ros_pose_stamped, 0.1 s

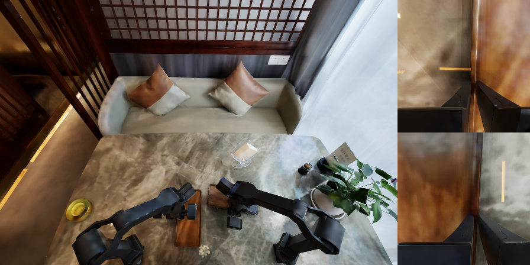R 172 -117 22, 1 0 -100, -98 19 -1, 4. L 150 145 19, 1 -2 -100, -3 -100 2, 4. Camera -42 61 877, 63 -2 -78, -1 -100 2
right_pose: {position: {x: 0.1722, y: -0.1173, z: 0.0217}, orientation: {x: -0.638, y: 0.770, z: -0.001, w: 0.004}}
right_gripper: {position: 0.0039}
left_pose: {position: {x: 0.1496, y: 0.1451, z: 0.0195}, orientation: {x: 1.000, y: -0.014, z: 0.007, w: 0.012}}
left_gripper: {position: 0.0042}

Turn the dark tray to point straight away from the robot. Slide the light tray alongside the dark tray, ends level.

right_pose: {position: {x: 0.1720, y: -0.1173, z: 0.0323}, orientation: {x: -0.638, y: 0.770, z: -0.002, w: 0.003}}
right_gripper: {position: 0.0000}
left_pose: {position: {x: 0.1490, y: 0.1447, z: 0.0294}, orientation: {x: 1.000, y: -0.013, z: 0.008, w: 0.012}}
left_gripper: {position: 0.0000}
